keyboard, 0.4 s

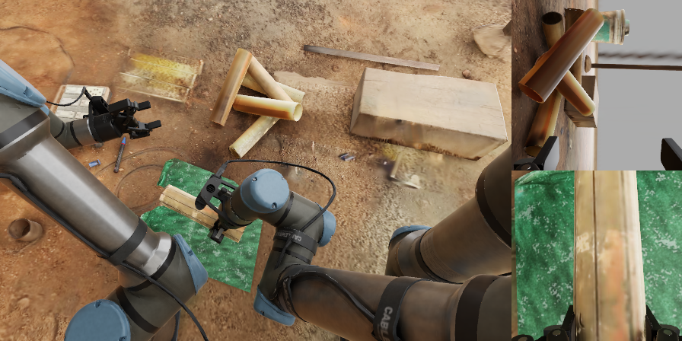R -111 722 183, -41 91 7, 43 12 90, 55. L -303 653 485, 95 0 32, 0 -100 0, 87. Camera 825, -1 91 42, 100 2 0

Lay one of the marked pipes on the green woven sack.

R> a3 f42 s25 i1 q3 x39
